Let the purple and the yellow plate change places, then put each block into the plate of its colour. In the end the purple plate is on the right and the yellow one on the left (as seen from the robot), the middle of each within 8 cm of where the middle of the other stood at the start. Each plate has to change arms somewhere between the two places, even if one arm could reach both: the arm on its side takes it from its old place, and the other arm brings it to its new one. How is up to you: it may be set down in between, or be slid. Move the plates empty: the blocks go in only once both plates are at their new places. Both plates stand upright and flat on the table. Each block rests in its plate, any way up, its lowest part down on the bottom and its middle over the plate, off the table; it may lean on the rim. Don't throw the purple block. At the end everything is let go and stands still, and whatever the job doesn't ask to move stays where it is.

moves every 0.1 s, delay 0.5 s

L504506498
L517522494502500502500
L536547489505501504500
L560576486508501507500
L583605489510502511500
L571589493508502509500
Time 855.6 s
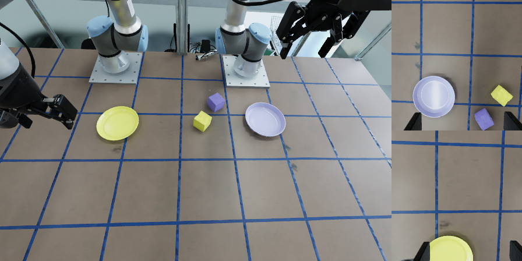C559 R419595304491600499401491495087 L566560335506600496400506495087

L584607503508502513500
L562580506505501510500
L575600517505501513500
L584618533504500517500
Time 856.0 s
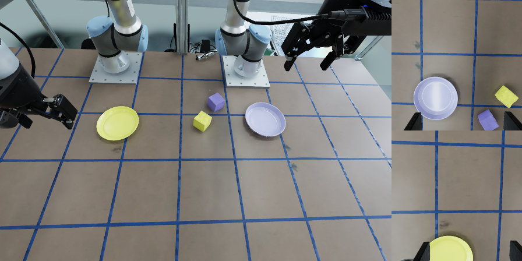C559 R419595304491600499401491495087 L575573332503600500400503496087

L569598531503500514500
L572611546501500517500
L550581538500500513500
L550591551498499516500
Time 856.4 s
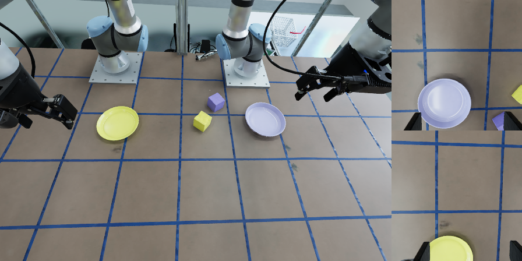C559 R419595304491600499401491495087 L593596332493600507400494497087

L546597562496499517500
L535578552496499514500
L529579558494498515500
L520571557493498514500
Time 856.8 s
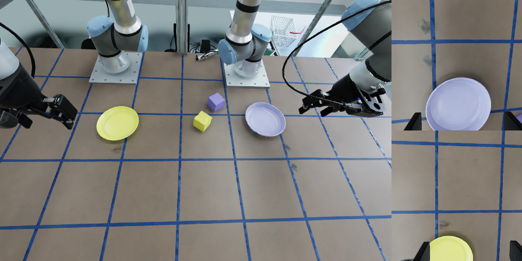C559 R419595304491600499401491495087 L610618339482598509402483497087

L514564554492498512500
L508550544493498510500
L504534530495499507500
L501520518497499504500
